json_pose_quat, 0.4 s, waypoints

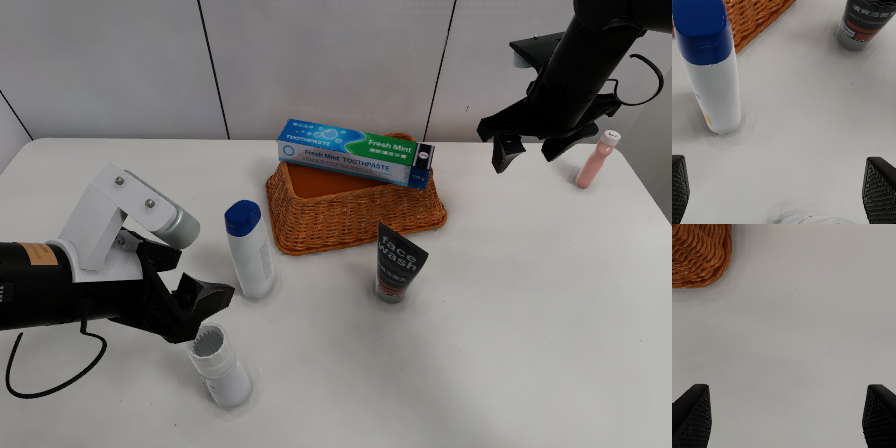R 407 -259 185, 20 -2 -98, 22 -97 6, 63. L 219 127 188, 51 -48 -71, -60 -79 10, 75. Camera -8 -8 531, 65 -1 -76, 0 -100 1
{"right": {"position": [0.407, -0.259, 0.185], "rotation": [0.021, 0.989, 0.112, 0.098], "gripper": 0.063}, "left": {"position": [0.219, 0.127, 0.188], "rotation": [0.167, 0.882, -0.278, 0.343], "gripper": 0.075}}

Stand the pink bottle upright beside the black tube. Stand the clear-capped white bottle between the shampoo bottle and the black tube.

{"right": {"position": [0.466, -0.355, 0.180], "rotation": [0.044, 0.986, -0.060, 0.147], "gripper": 0.064}, "left": {"position": [0.193, 0.129, 0.187], "rotation": [0.144, 0.897, -0.335, 0.250], "gripper": 0.080}}
